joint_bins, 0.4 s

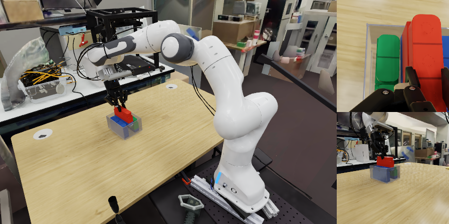R joints 2 49 29 -67 -10 81 14, 558 240 141, -52 -7 -85, -24 97 7, 25. Camera -309 514 693, 70 -46 -55, -55 -84 0

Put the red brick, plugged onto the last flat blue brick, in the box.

128 129 127 125 128 132 128 0
